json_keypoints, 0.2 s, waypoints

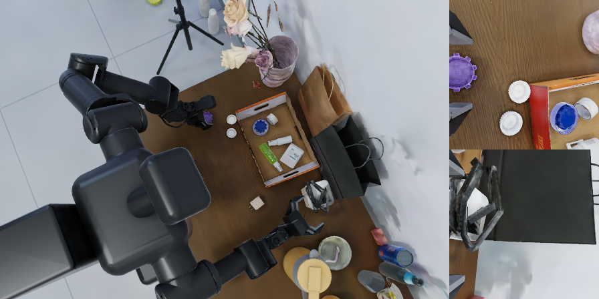R 456 -232 163, 95 14 -26, 14 -99 0, 107. L 255 278 48, 50 -9 -86, -18 -98 0, 75. Camera 183 -98 1488, 5 15 -99, 90 -43 -2
{"right": {"points": [341.9, -248.9, 194.7, 447.4, -169.6, 163.0, 465.5, -294.9, 163.0]}, "left": {"points": [195.5, 288.3, 151.5, 247.0, 231.1, 48.0, 263.9, 324.3, 48.2]}}

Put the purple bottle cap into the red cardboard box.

{"left": {"points": [190.5, 290.1, 145.9, 242.4, 232.3, 42.7, 260.1, 326.3, 43.3]}}
